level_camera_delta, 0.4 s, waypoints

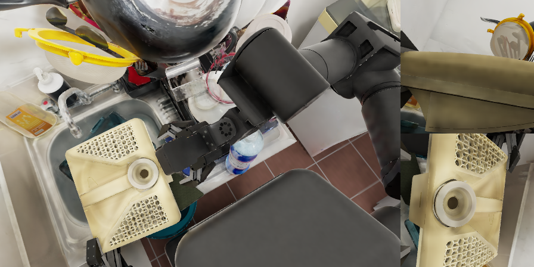R -64 538 116, -63 76 -13, -46 -23 86, 97. L -221 602 -55, -38 -15 91, 30 91 28, 34. Camera 792, 0 95 31, 100 0 0

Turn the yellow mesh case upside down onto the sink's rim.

R499522503495509495501 L500500500500500500466
